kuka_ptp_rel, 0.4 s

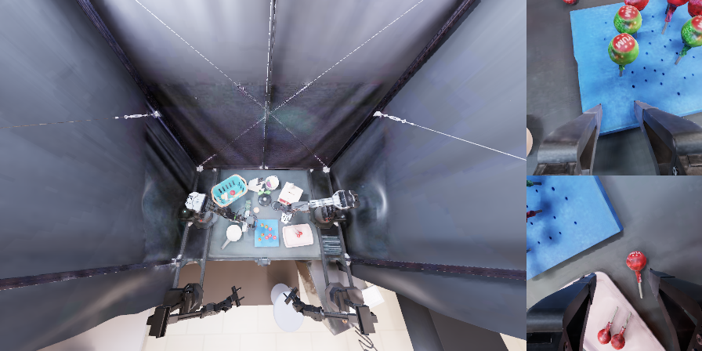R joints 0 -6 38 12 46 22, -41 -143 76, -16 21 -97, 85 -46 -24, 49. L joints -10 10 55 -2 -30 1, -70 60 32, -13 -80 -58, -99 17 0, 31. Camera -252 44 1246, 44 -3 -90, 0 -100 3

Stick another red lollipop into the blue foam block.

R: PTP_REL {A1 4.34, A2 6.36, A3 -9.04, A4 -8.67, A5 12.32, A6 7.03}
R: GRIP(50.5)
L: GRIP(30.8)
